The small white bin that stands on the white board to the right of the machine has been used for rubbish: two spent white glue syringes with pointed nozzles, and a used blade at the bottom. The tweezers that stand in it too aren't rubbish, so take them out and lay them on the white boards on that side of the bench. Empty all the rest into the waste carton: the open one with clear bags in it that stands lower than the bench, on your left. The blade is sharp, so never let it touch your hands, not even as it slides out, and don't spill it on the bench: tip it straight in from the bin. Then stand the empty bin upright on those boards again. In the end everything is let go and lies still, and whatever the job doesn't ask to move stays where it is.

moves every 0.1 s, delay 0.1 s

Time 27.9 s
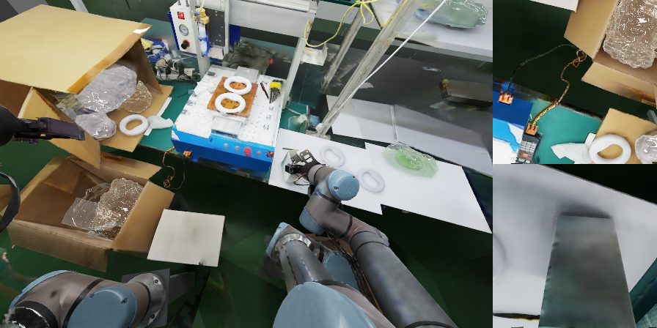C560 R569664345496576564400500493087 L399589314496587549401502488088

R499505504502500500500
R499505503
R500504503
R499504503502500500500
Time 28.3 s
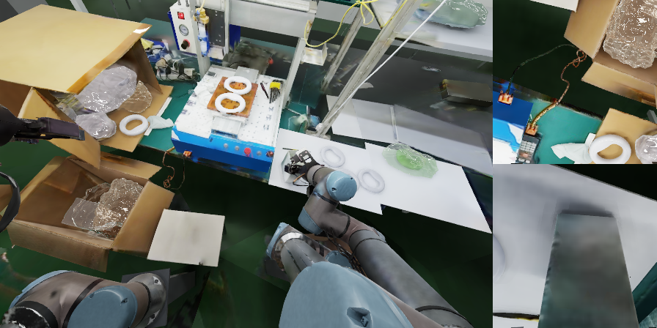C560 R569666346496576565400500494087 L399589314496587549401502488088

R499504503
R499504503
R499503502
R499503502502500501500
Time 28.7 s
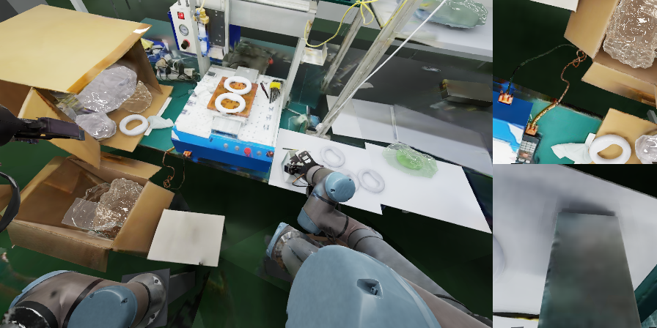C560 R569666347496575566400501494087 L399589314496587549401502488088

R499503502
R499503503
R500504503
R500503503
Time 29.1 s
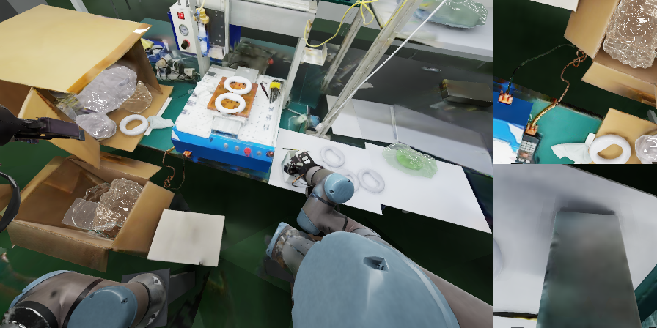C560 R569667347496574567400500494087 L399589314496587549401502488088

R500503502
R500502501
hold
hold
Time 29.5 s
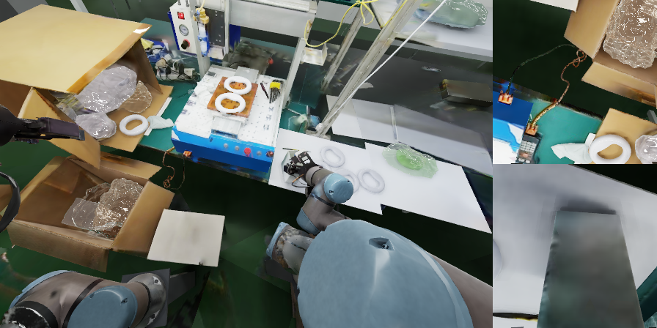C560 R569668347496574568400500494087 L399589314496587549401502488088

hold
hold
R499500500501500500460
R499500500501500500460
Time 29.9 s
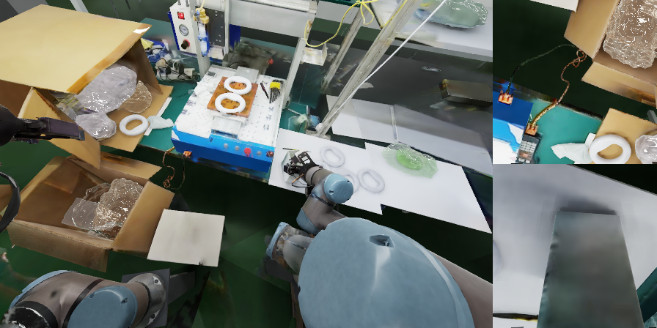C560 R569668347496574568400500494087 L399589314496587549401502488088

R499499500501500500460
hold
R500499500500500500460
R500499500500500500460
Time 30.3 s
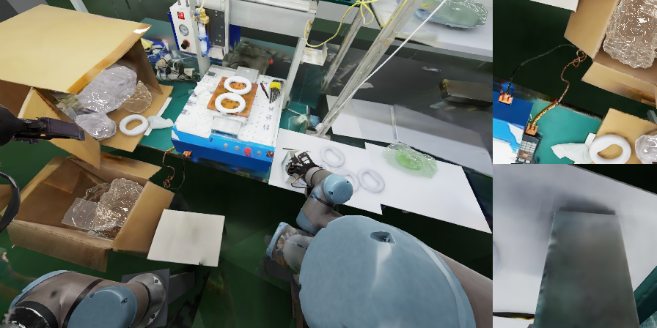C560 R568668347496573568400500494061 L399589314496587549401502488088

R500493500500500500460
R500487500500500500460
R500482501500500500460
R501477501
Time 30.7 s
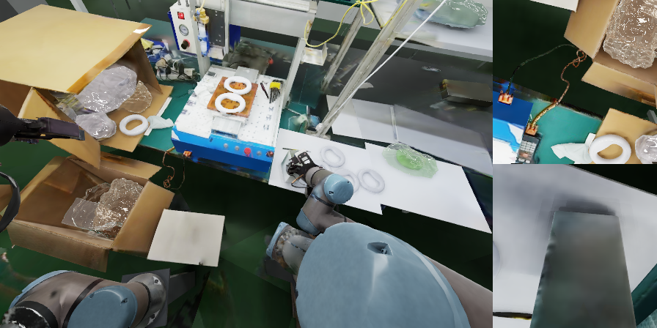C560 R568667347496573568400500494061 L399589314496587549401502488088

R501475501
R500474501
R500476501
R500476501
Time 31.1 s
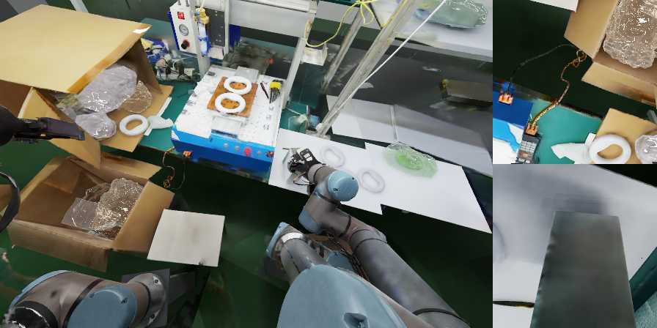C560 R568661347495573568400500494061 L399589314496587549401502488088

R500476500501501500490
R499475500501502500490
R499474499501503500490
R499474499501503499490
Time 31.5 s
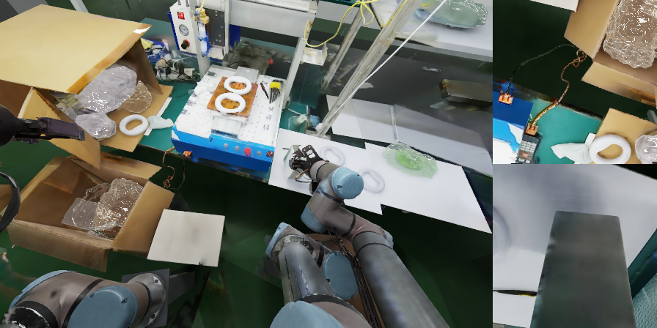C560 R568656347496573568400499495061 L399589314496587549401502488088

R499473499501503499490
R499475499501503499490
R499475499501504500490
R499475498501505500490
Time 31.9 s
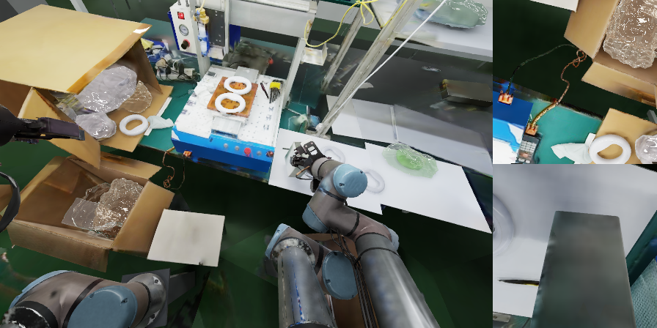C560 R568651347498573569400500497061 L399589314496587549401502488088

R499475498501505500490
R498474498501506500490
R498474498501506500490
R498473498501506500490
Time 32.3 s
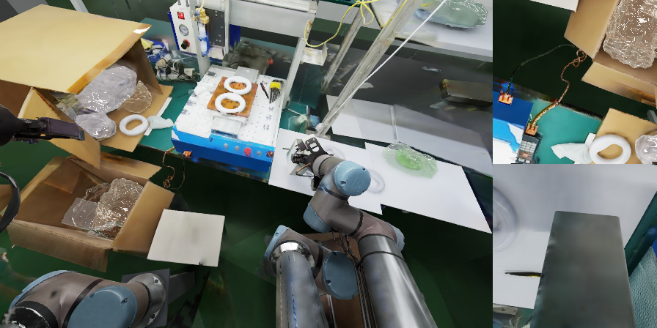C560 R568645346501572569400500501061 L399589314496587549401502488088

R498475498501506499490
R498475497501506499490
R498475497501507499490
R498474497501507500490
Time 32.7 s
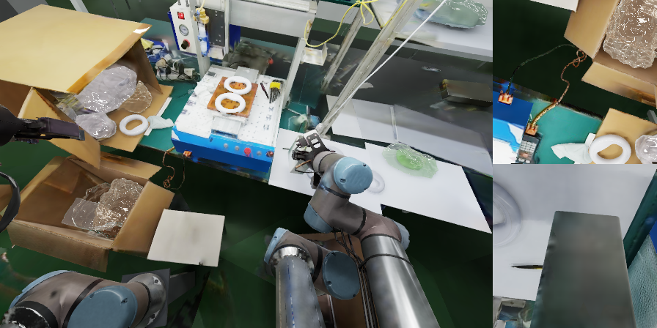C560 R567640346504572569400500506061 L399589314496587549401502488088

R498474497501507500490
R498473497502508500490
R497473496502508500490
R497475497502507500490
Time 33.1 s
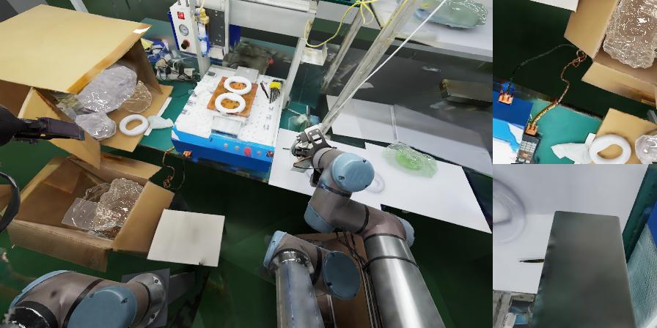C560 R567634345509572569401500513061 L399589314496587549401502488088

R497475497502507500490
R498475497501507499490
R498474496501507499490
R498473496501508499490
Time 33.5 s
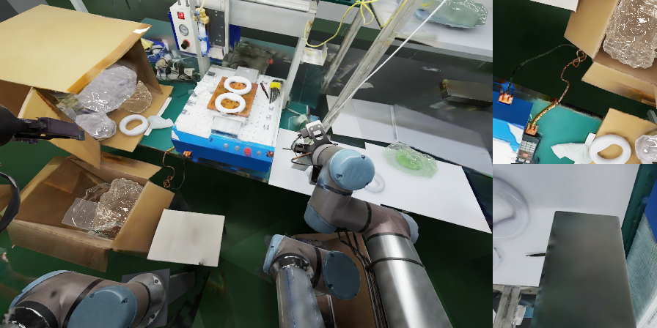C560 R566628344513571569402500519061 L399589314496587549401502488088

R498473496502508500490
R497473496502508500490
R497475497502507500490
R498481498501505500490
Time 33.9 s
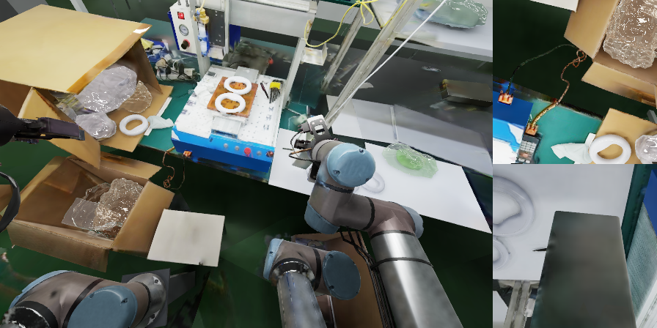C560 R566622343518570569403500526061 L399589314496587549401502488088

R499486498501503500490
R499492499
R500495499
R500496500
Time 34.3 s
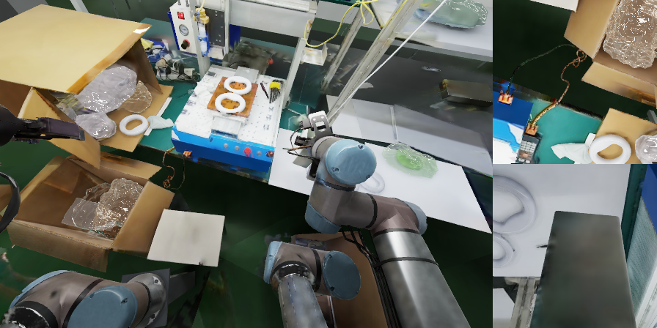C560 R565619343520570569404500528061 L399589314496587549401502488088

R500497500
R500497500
R500497500
R500497500
R500497500
R500497500
R500498500
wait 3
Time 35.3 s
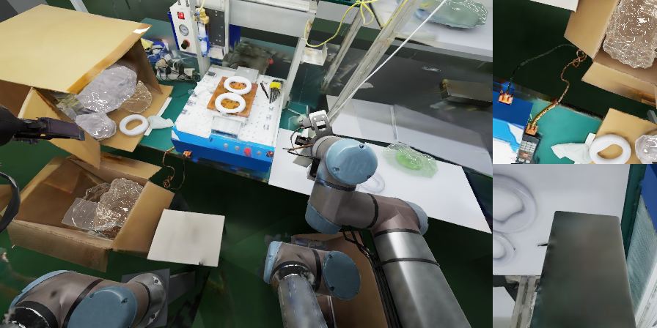C560 R565619343520570569404500528061 L399589314496587549401502488088

hold
R496499501
R487497505500496500490
R471494511501491500490
R451491518501485500490
R428489523502479500490
R405487525503473500490
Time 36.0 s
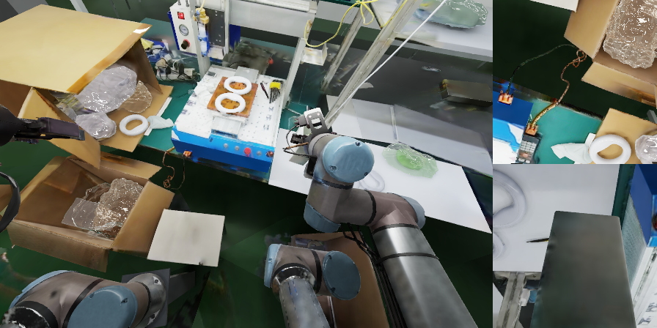C560 R560617345516569571403500522061 L399589314496587549401502488088

R381486523503467500490
R359487517504462500490
R385491510503470500490
R370493500503467500490
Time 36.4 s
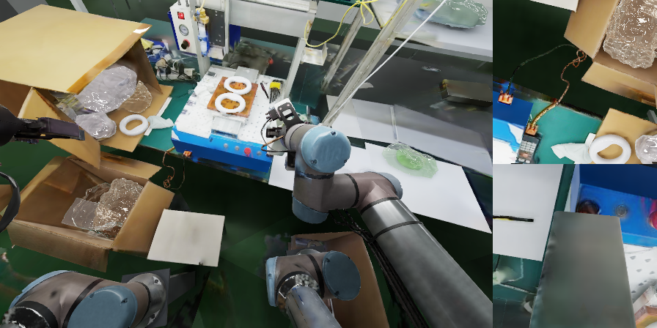C560 R534614351498567574400499497061 L399589314496587549401502488088

R355496488503465501490
R382498487502471501490
R362501473503467501490
R397502476502476501490
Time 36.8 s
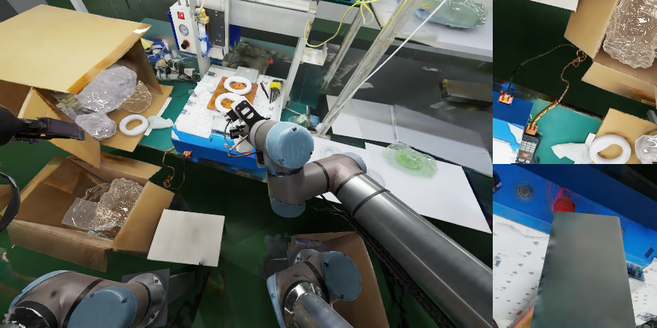C560 R499612350475565572405499468061 L399589314496587549401502488088

R376504460503471501490
R358508441503467501490
R382508447502473501490
R369512428502469502490
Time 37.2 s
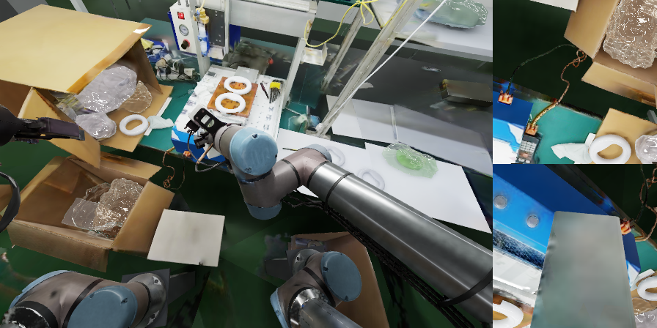C560 R473613342460564566414500449061 L399589314496587549401502488088

R405510443502477501490
R393513425502474502490
R387517408502471502490
R408514423502477502490
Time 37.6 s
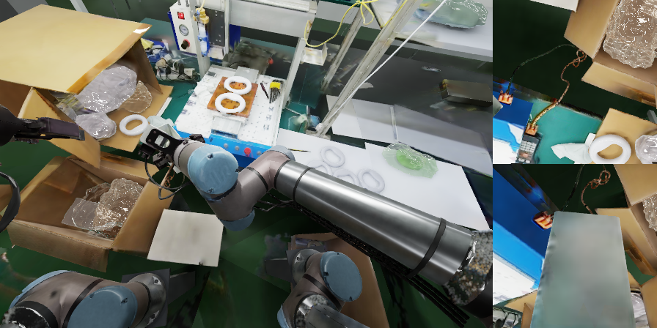C560 R443616324444562555429500429061 L399589314496587549401502488088

R406517409502475502490
R412519404502475502490
R433515423501481501490
R438516422501481501490
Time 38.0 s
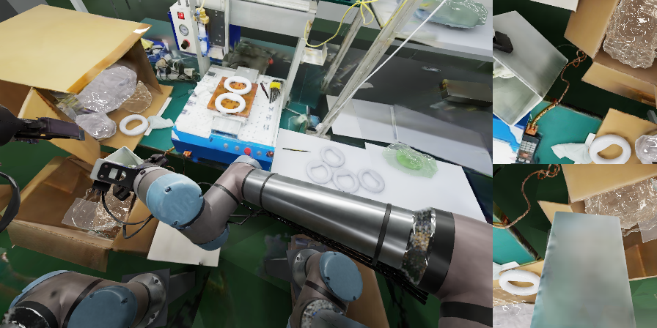C560 R420620303433560544446500416061 L399589314496587549401502488088

R449514430501484501490
R460512443501487501490
R473509459500491501490
R484506475500495500490
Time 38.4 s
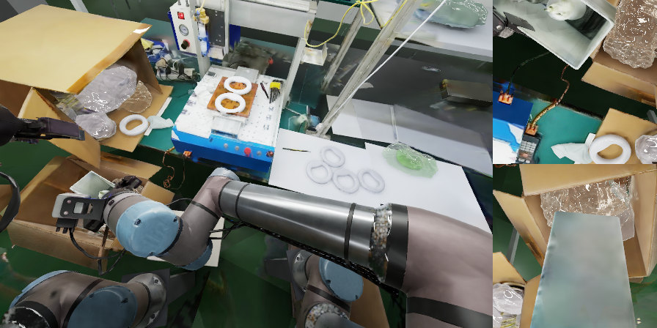C560 R409623288427559535456500410061 L399589314496587549401502488088

R491504487
R496503493
R498502497
R499502499
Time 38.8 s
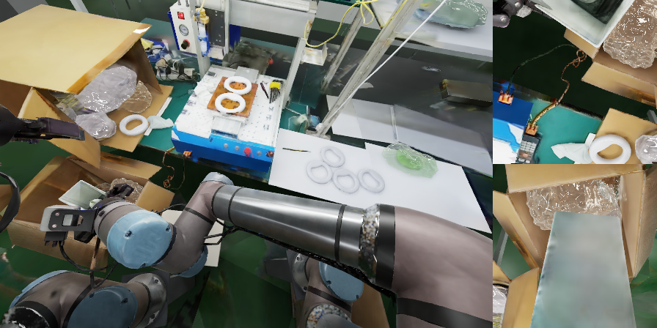C560 R407623284427559534458500409061 L399589314496587549401502488088

hold
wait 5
R496500501
R486500505500499501490
R470500510501498502490
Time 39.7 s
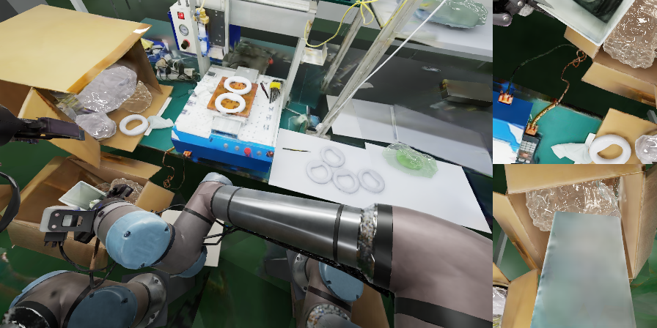C560 R407624284427559534458500409061 L399589314496587549401502488088

R450501517501497504490
R430503524501497505490
R412508530502496506490
R397516535502496507490
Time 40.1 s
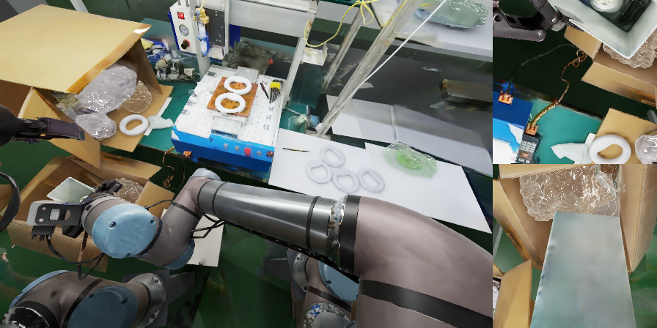C560 R394624289424557532460499408061 L399589314496587549401502488088

R386526539502495508490
R379537540503494509490
R406532530502495507490
R406542529502495508490
